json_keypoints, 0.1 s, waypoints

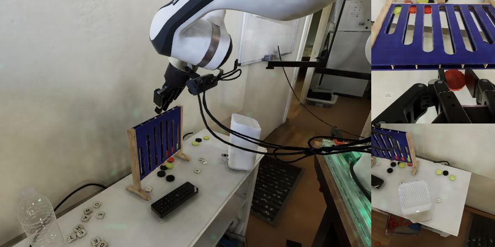R 634 -8 275, 49 -8 -87, 19 98 2, 31. Camera 336 571 515, 31 -85 -42, -94 -35 0
{"arm": {"points": [576.2, 1.4, 379.2, 629.7, -32.7, 274.3, 639.1, 17.1, 275.2]}}

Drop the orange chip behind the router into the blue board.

{"arm": {"points": [578.6, 2.2, 373.0, 633.8, -19.0, 268.1, 637.7, 0.6, 268.1]}}
